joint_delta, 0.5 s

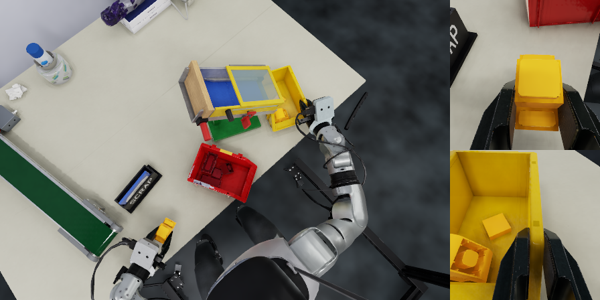R joints 9 -49 -29 13 48 18 12, 279 -434 62, 90 -29 -32, -30 -95 -1, 10. L joints 1 33 13 -39 -5 40 -71, 217 102 74, 40 -78 -49, -90 -44 -2, 29. Camera 136 -33 823, 21 -16 -96, -60 -80 0

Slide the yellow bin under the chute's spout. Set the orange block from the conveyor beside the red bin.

R500500499501500501500490 L496489388616552390529471
